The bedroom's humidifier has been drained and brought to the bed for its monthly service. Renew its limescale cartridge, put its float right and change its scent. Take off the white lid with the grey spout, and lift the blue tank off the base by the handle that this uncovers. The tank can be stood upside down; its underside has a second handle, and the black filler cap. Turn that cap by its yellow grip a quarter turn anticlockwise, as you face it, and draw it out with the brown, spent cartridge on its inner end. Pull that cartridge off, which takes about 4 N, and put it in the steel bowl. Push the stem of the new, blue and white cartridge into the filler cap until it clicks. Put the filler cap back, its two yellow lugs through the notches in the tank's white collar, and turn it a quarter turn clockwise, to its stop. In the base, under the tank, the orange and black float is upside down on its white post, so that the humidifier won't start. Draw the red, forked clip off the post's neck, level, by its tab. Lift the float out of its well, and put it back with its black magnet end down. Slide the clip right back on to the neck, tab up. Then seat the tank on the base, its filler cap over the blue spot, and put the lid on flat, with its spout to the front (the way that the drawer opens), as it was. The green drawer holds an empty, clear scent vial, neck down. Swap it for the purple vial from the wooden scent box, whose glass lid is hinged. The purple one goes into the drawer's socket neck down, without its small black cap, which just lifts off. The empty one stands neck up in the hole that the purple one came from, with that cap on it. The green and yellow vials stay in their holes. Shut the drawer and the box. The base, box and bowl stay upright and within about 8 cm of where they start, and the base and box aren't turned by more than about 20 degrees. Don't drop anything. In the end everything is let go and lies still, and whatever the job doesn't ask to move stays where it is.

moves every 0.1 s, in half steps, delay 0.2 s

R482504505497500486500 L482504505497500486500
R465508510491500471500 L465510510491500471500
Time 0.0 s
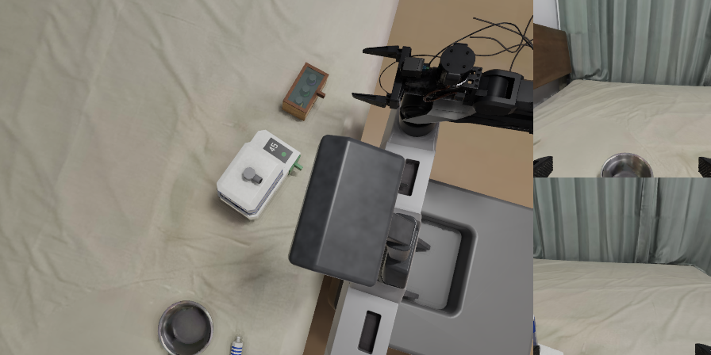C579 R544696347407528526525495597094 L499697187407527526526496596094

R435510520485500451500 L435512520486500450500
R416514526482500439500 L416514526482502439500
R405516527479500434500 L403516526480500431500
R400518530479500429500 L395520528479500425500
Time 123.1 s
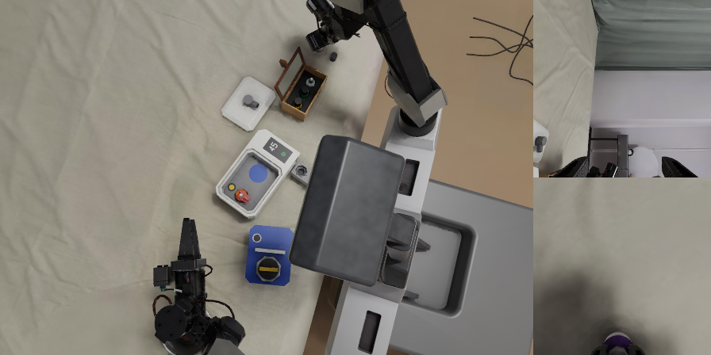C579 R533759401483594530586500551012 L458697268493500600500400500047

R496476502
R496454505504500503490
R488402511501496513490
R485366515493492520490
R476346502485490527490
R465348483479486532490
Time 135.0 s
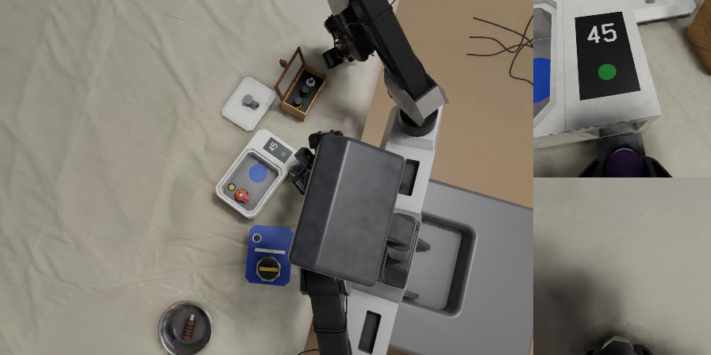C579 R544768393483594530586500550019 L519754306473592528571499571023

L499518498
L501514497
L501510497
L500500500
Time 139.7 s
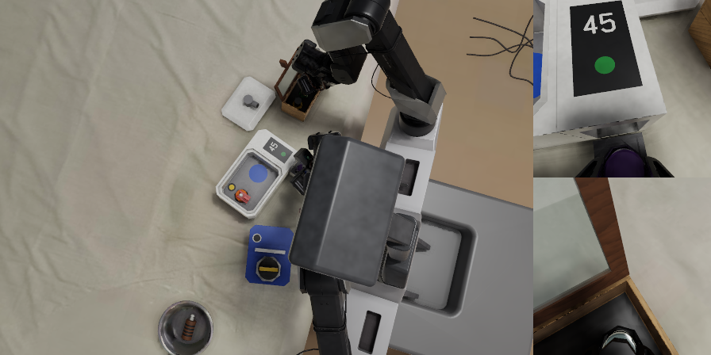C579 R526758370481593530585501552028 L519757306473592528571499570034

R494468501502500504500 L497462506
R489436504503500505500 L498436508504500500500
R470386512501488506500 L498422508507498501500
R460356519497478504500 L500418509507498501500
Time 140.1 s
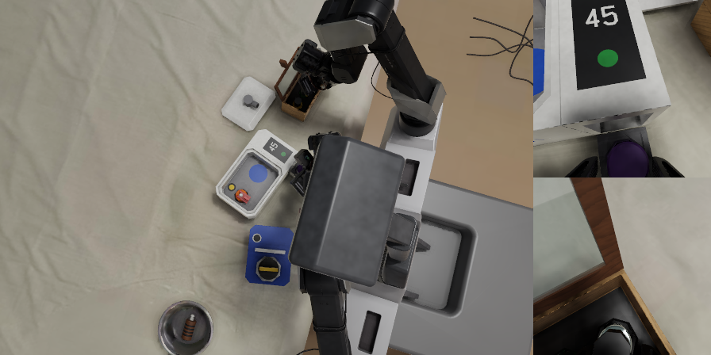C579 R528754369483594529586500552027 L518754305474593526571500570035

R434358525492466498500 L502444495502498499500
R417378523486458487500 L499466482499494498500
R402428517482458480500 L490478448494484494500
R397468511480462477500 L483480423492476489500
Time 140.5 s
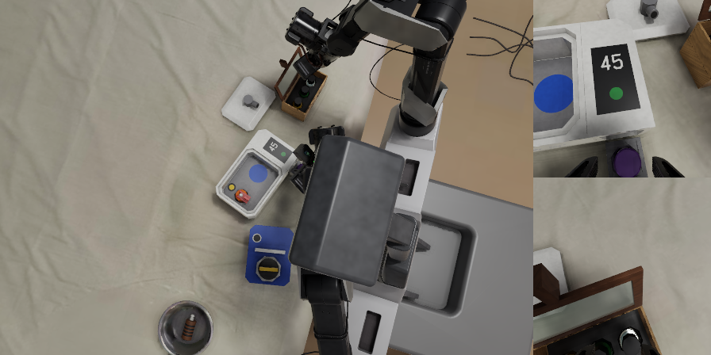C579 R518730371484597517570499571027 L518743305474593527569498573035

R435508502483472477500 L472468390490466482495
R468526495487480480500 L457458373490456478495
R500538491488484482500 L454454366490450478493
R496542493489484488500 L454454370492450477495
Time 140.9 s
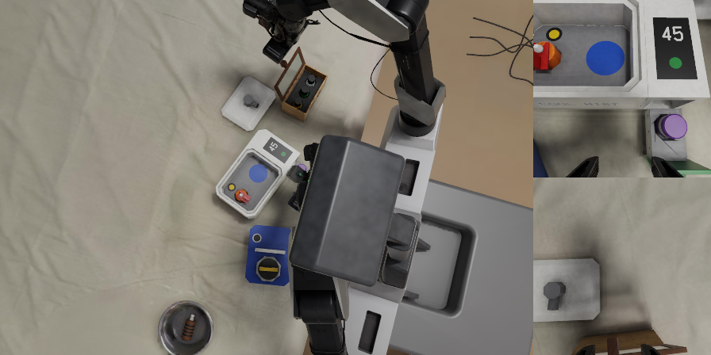C579 R505727372496600505554498584027 L515741285481597514551498586031

R511554492492492490500 L457458373492452477494
R518560490497498495500 L457460375491452480500
R519542489 L467468406494464485500
R513520491500500500500 L476476436497474490500
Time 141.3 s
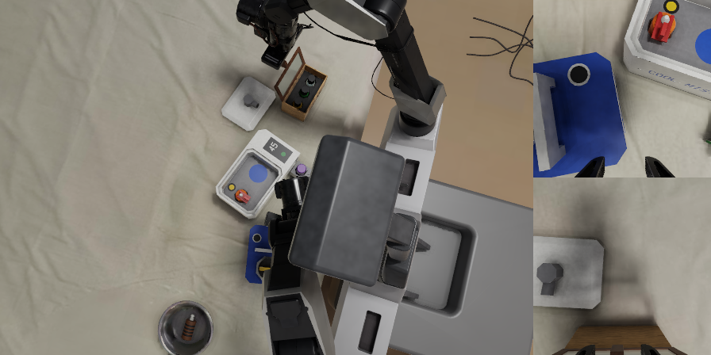C579 R506736371500600500549500587027 L508735261495600502519499598024

R527500483 L489488472500486496500
R549492473 L498496492
R572496460499498498500
R579504457
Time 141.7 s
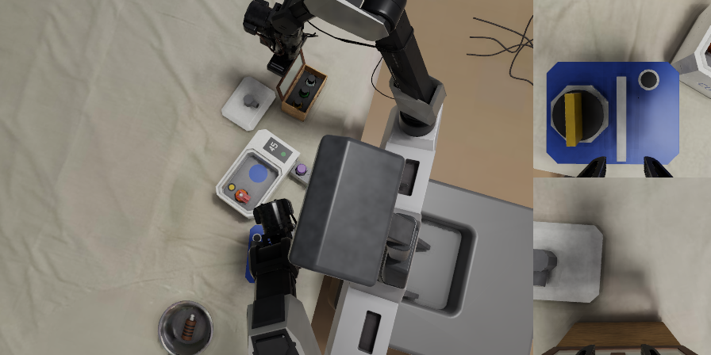C579 R511739368501600500548500587027 L505732253499600501507499600024

R577528458499500498500
R568546462499500498500
R548556476
R531558485
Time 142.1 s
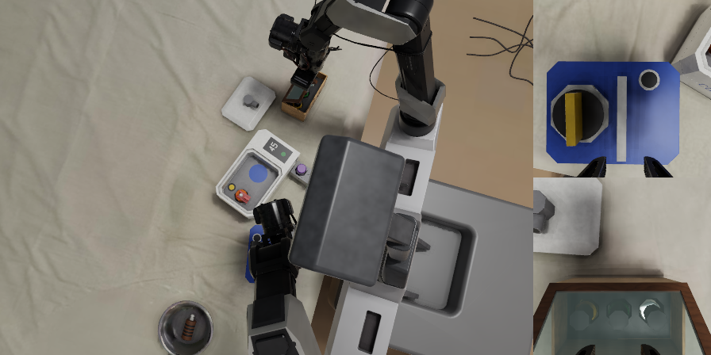C579 R525743360501600499548500588027 L505732253499600501507500600024

R507546496502500499500
R497534499503500501500
R496516500
R500508500
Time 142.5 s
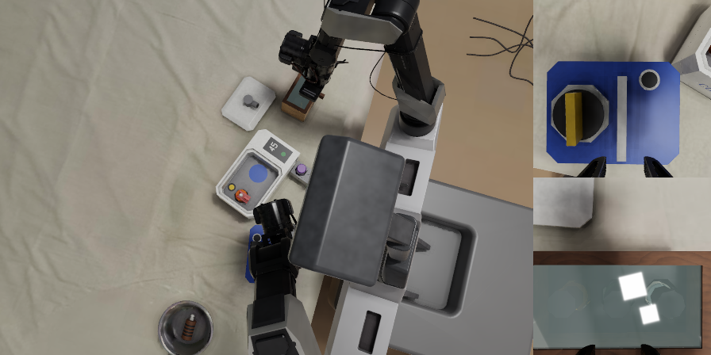C579 R527752359500600500548500588027 L505732253499600500507500600024

R500506500
R500506500
R500506500
R500506500
R500506500
R500506500
R495478503501500502500 L487516498
R491448505500500504500 L474532494
R491444500 L468550492497500499500
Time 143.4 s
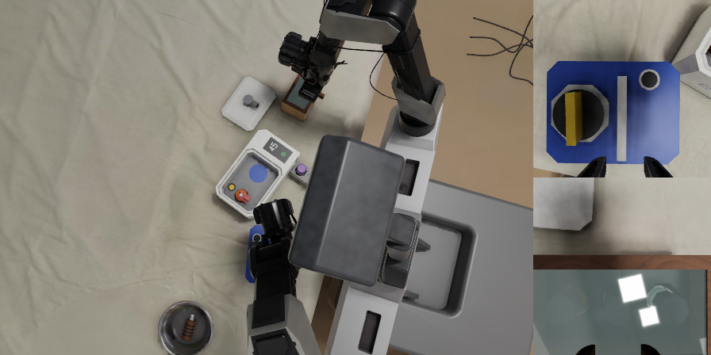C579 R527751359501600500548499588027 L505733253499600501508499600024

R492456498502500504500 L469558490
R503478480 L483554494
R504490470 L494548494
R508498427497498499500 L497526499
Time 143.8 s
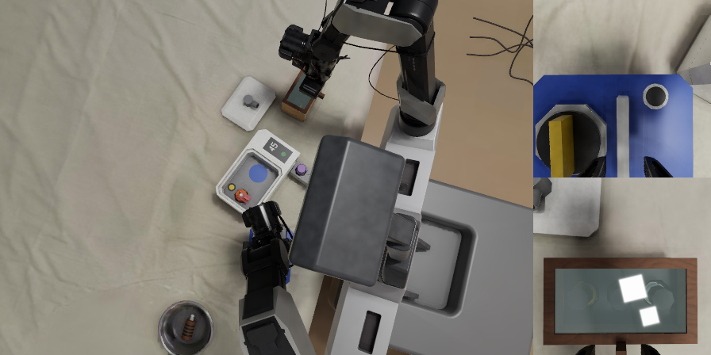C579 R527743358500600501549500587027 L500741253499600500508500600024

R512504393 L496508500500500500500
R511506362497492499495 L496502500
R513506349498492501495 L495502498
R512506343496494502500 L495502498500500500476
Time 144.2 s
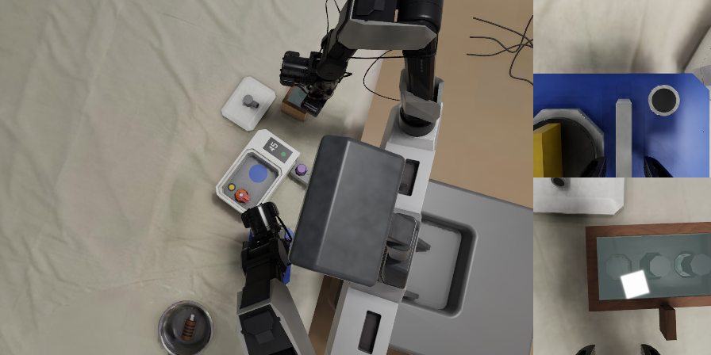C579 R529744340501600500553499585026 L501744253499600500508500600024

R513508345497496499500 L495502498500500500476
R511510350497496499500 L496502500500500500489
R510510353498498501500 L496502500500500500493
R510510394502500499500 L497502499500500500493
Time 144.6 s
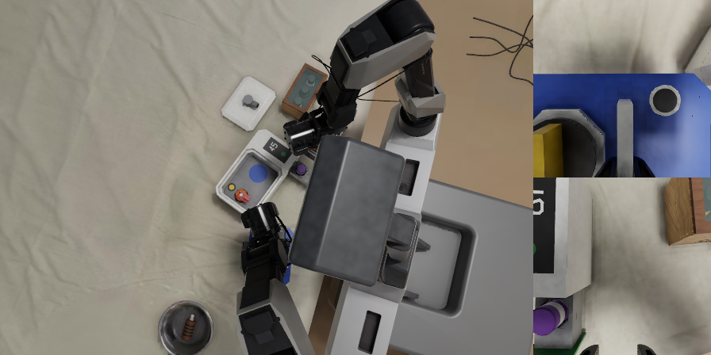C579 R530745312499600499556502583023 L501744253500600500508500600008

R509508433503502496500 L497502499500500500493
R504504475
R500502491
hold
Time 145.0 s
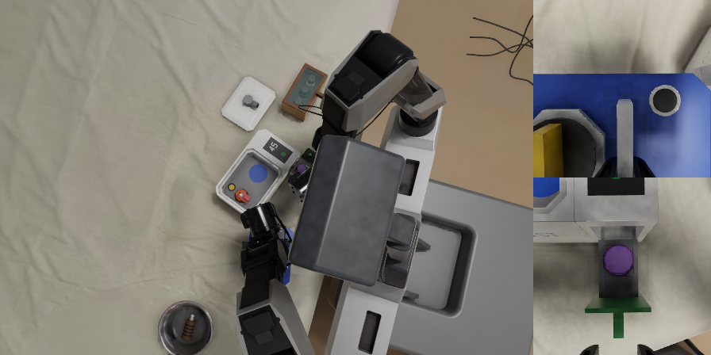C579 R531746297500600500559500581023 L500744253500600500508500600008

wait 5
R502522508
R502546517502498499500
R502542517
R496526514
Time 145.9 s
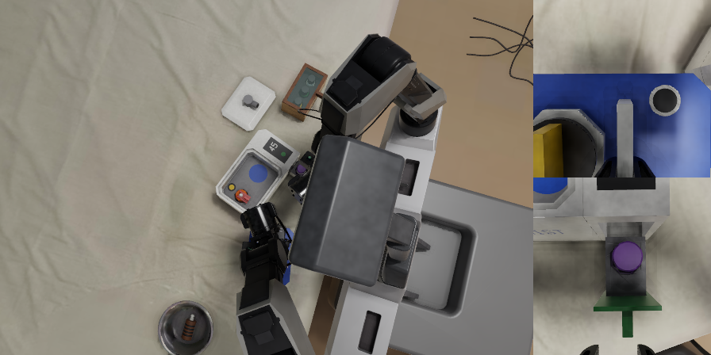C579 R531749297499600499558501582023 L500744253500600500509500600008

R478510514498502501500
R463504520
R446500534
R431498545499506503500
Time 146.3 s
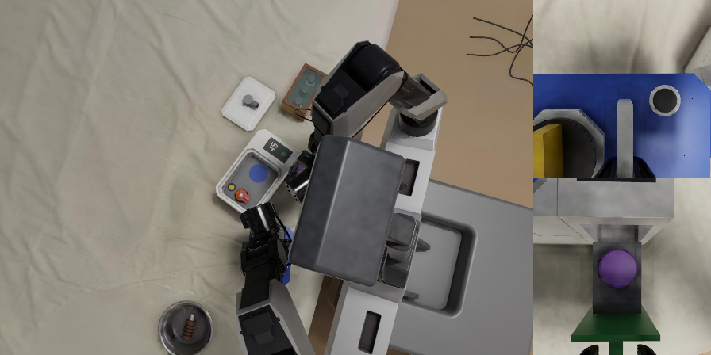C579 R528753300501600500557499582023 L500744253500600500509500600008

R436498542500506504500
R452498533
R469498522
R476500518500500500500
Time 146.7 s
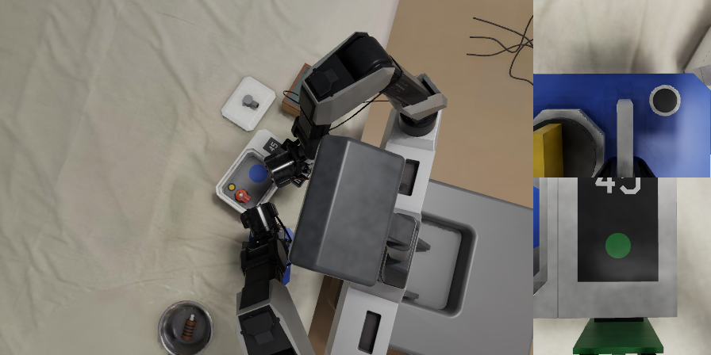C579 R518753307500600500557500582023 L500744253500600500509500600008

R485500510
R492500507
R493500504
R493500504
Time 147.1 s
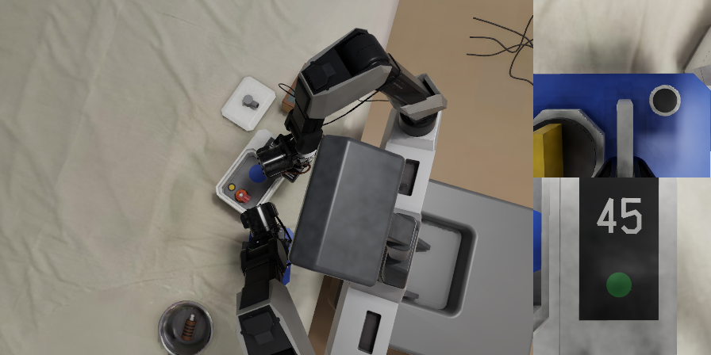C579 R516752308501600500557500582023 L500744253500600500509500600008

R493500504
R494500506
R496500505
R495500503
R496500502
R496500502
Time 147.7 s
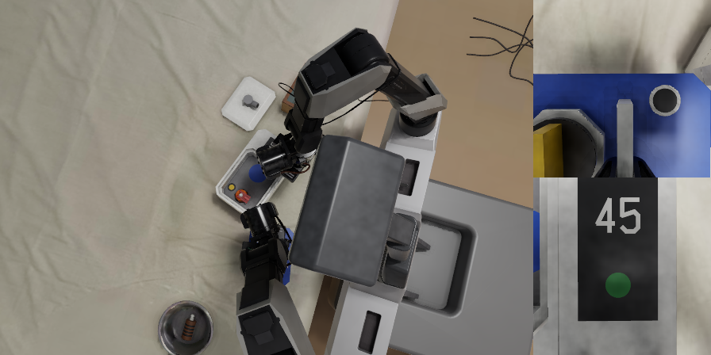C579 R516753309501600500557500582023 L500744253500600500509500600008

R496500502
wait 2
R502470495497500504500 L496484502
R507440487494500506500 L496468505503500501493
R502420487472496515500 L496426509505500502493
R496418489451492523500 L496388514509498504493
R472424499441492526500 L493356520516500505493
R443428500438492529500 L493346520520502503493
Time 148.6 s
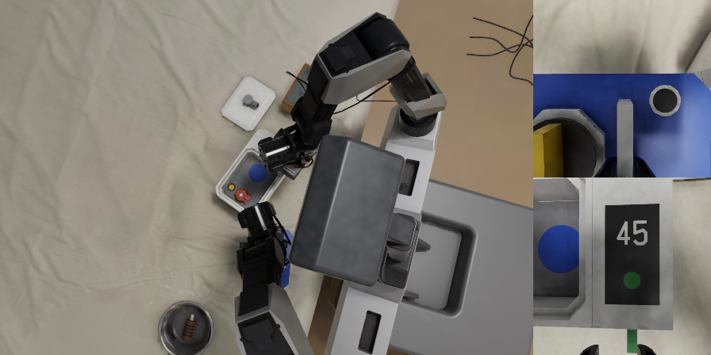C579 R514741307491598484554519582023 L499735252501600499507501600008

R430434497438492529505 L484344516529502498493
R436438496439492527505 L478346514535502497493
R436438492438490525506 L461366512548502496493
R440440490438488525500 L449386512560502492493
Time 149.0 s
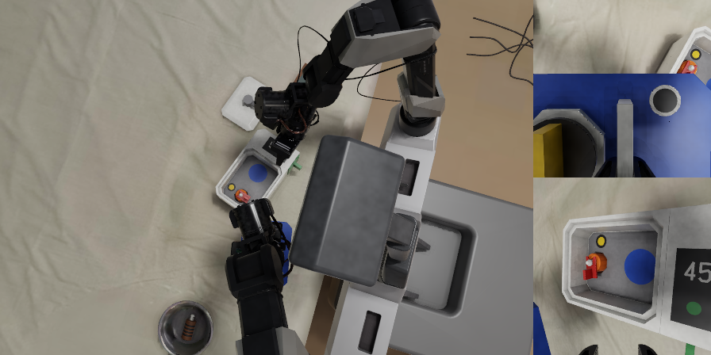C579 R501727305475578443539563568027 L497709255502599513509487599008

R441446489437488526500 L443426509563498490493
R443448488436486524500 L441456509563498490493
R447452486438486520505 L444484510560498490493
R447454483437486519505 L444498515562500489493
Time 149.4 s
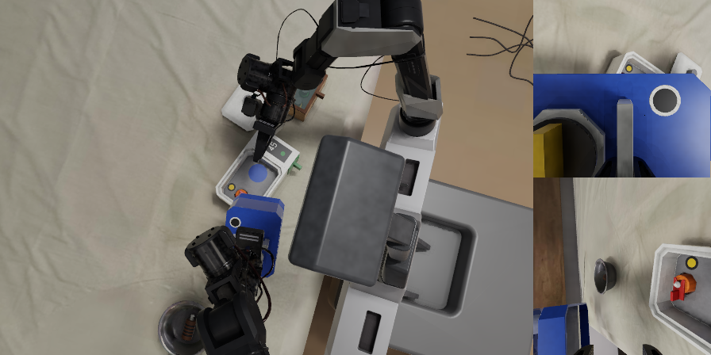C579 R488713303468539414516592535029 L488695259512585551511447584008

R466468484451486515500 L444504519563500490493
R481484486465486510500 L445508521563500490493
R496494489481490506500 L446512523564502488493
R506498490495494503500 L447518524563504486493
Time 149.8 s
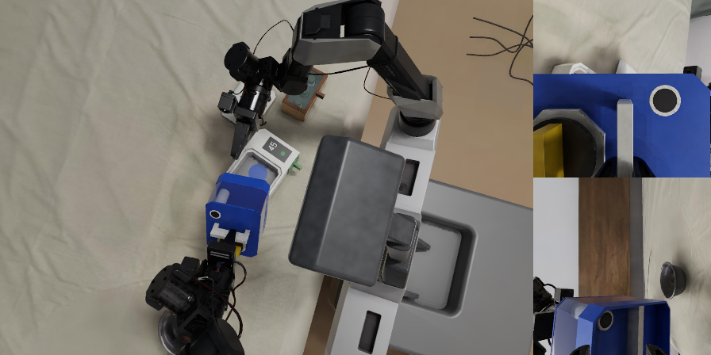C579 R478703302471503404501600503034 L478695264520553582506415553008

R511500492498494496500 L455518522555504488493
R511496492498494496500 L464516522548506492493
R510498492498494496500 L478508519537506496493
R509500491498494496500 L485504515527504499493
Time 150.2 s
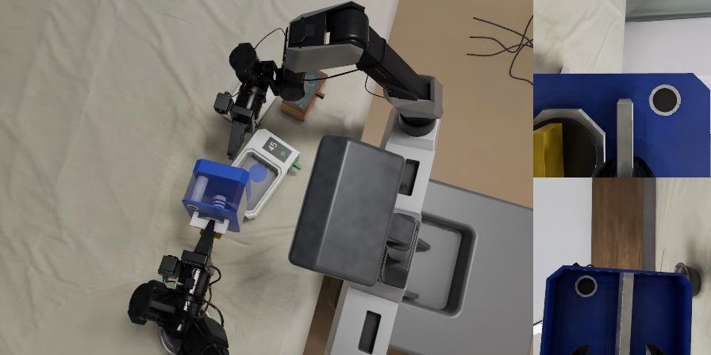C579 R477703301471501404499600501034 L469697268524515596499401516008

R509500491498494496500 L494512510519504501493
R511500492498494496500 L498520508515504506493
R508500493 L501516506508504502493
R504500495 L505504504
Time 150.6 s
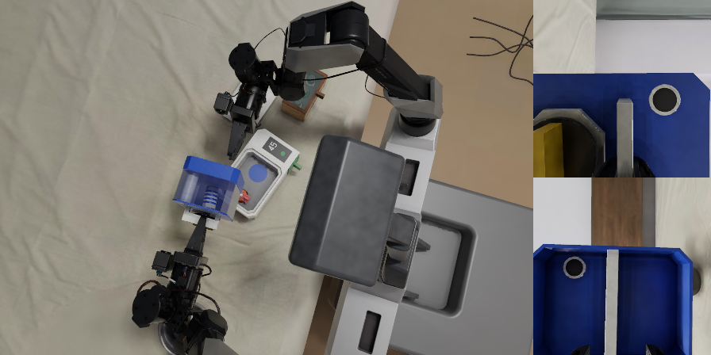C579 R478703301472501404500600501034 L466700270525501597500400501008

L506490503
L506486503
L505486502
L505486502
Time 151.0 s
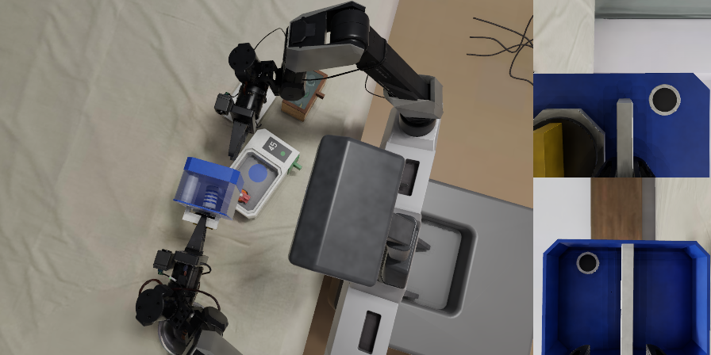C579 R478703301473501404500600500034 L465702270526501597499400501008

L504488503
L504490503
L503494501
L503496501
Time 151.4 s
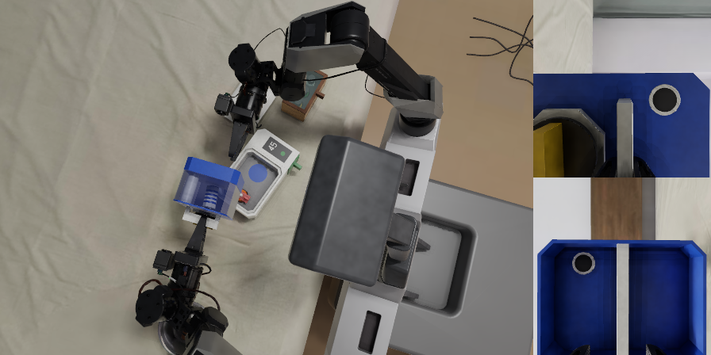C579 R478703301473500404500600500034 L466701270526500597500400500008

hold
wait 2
R480500484
R458500466499500503500
R458498457
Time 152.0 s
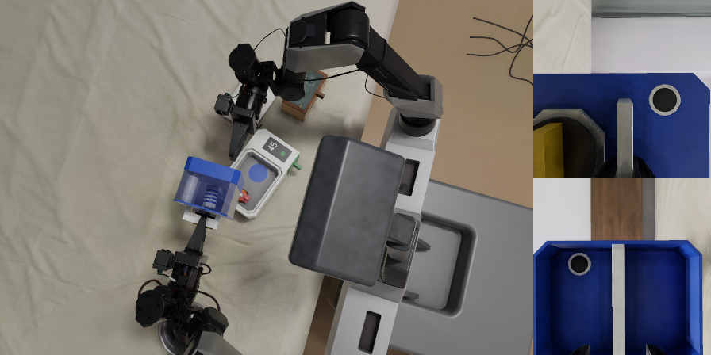C579 R478703300473500404501600500034 L466700270526500596500400500008

R472504454
R484504459
R490500465
R493500483
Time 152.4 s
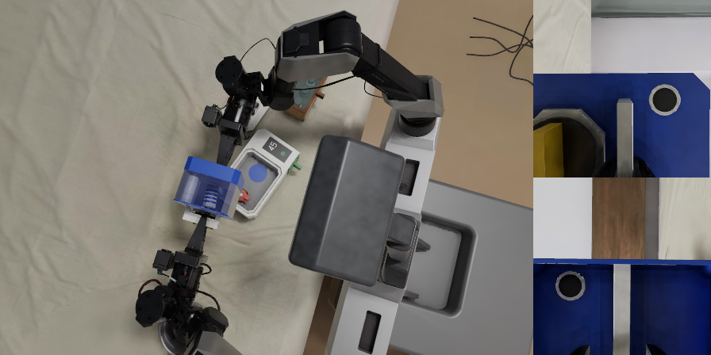C579 R471702292473500404499600500034 L466700270526500596500400500008

R496502497
R496504502
R496502502
R496502502501502497466
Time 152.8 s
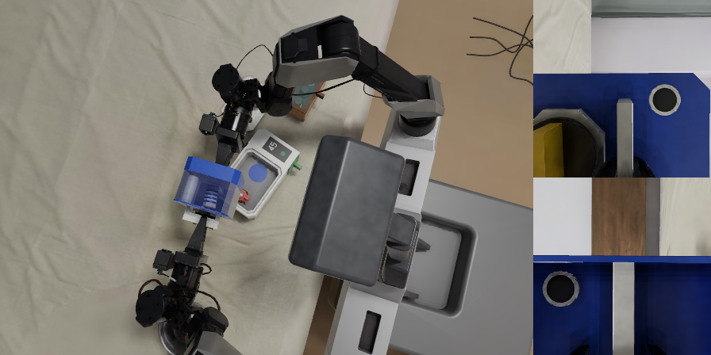C579 R471702290474500404499600500034 L466700270526500596500400500008

R496502502502502499466
R496500502500502500479
R496498502500502500491
R496498502500502500491
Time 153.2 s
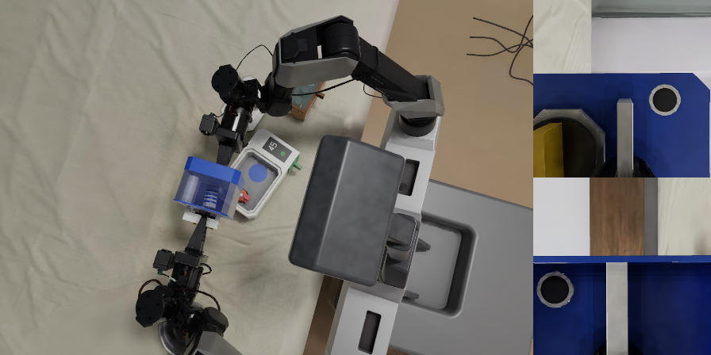C579 R471703290474500404500600500010 L466700270526500596500400500008

R498500501500502500491
hold
L500500500500500500514
R498500501 L500500500500500500514
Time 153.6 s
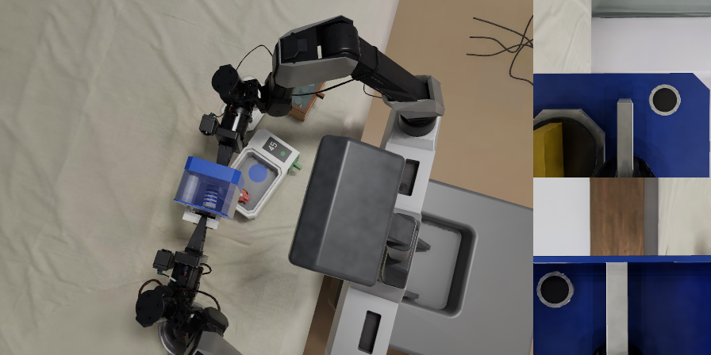C579 R471703290473500404500600500010 L466700270526500596500400500008

L500500500499500498511
R503496501 L498504501
R507498526 L487506468497498499500
R514498550 L477508437
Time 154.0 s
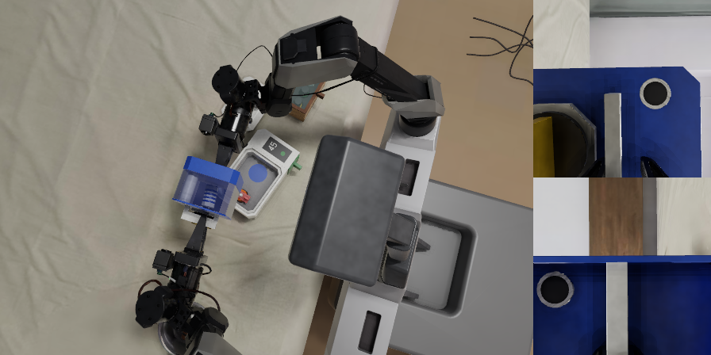C579 R470704290472500404501600500010 L466700270527499596501400499020

R512498546504502500491 L461500412487486505500
R507494530507502501491 L452492405477478513500
R508484507510500501491 L439496422468478513500
R508482498513500499491 L422510438463480516500
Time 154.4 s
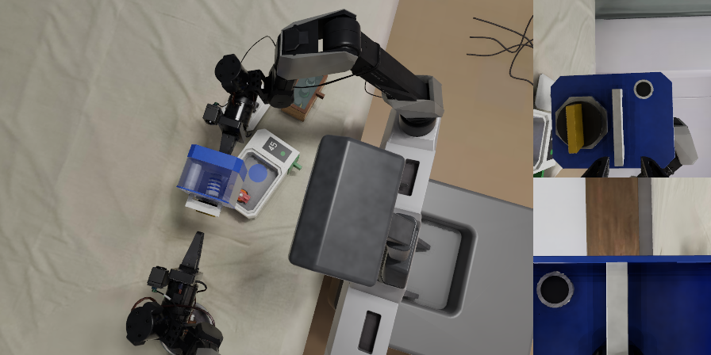C579 R472705297471504404503600503010 L463701258524507597503400506020

R514486492530504493491 L430526436455484513500
R524486485543506488491 L444532423448488508500
R534488479553506480491 L487516402439498509500
R538490474554506477491 L523498385431506508500
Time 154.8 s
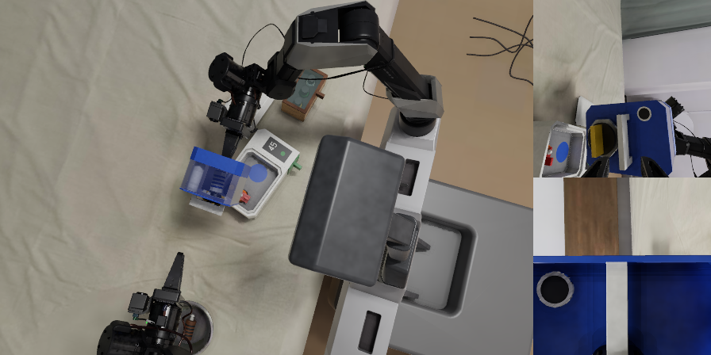C579 R475708297468527409512596524010 L453702249514530594513405528020

R537496473553506476491 L547488390439512501500
R537502473553504476491 L559480404449516498500
R536504471554504477491 L541488441469508494500
R534506470553504476491 L515500478490500494500
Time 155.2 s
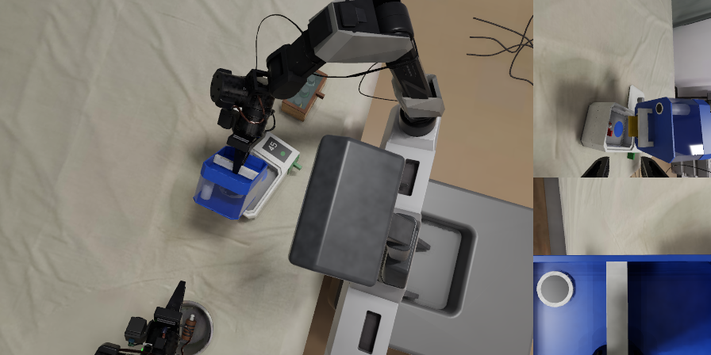C579 R482712295472568432533573559010 L459703232519561577519421558020

R535508469553504476491 L501510493
R533516468554506475491 L501510493
R534520470554506473491 L499510494
R534524470553504471491 L499508494
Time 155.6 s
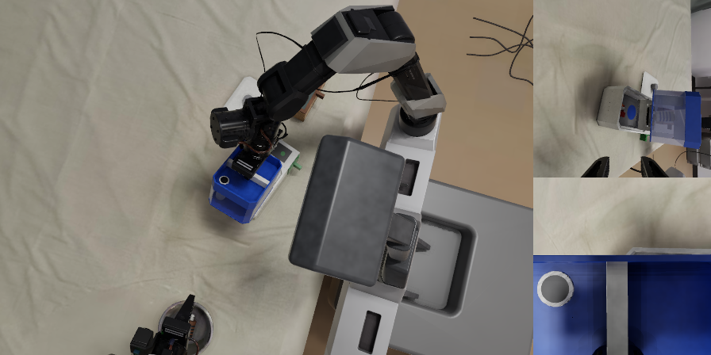C579 R488715293483593467550537579010 L461701230520564574519423561020

R533522484544504476491 L499508494
R530520497534502479491 L499508494
R520510503518500488491 L499508494
R506502499505500497491 L500506496
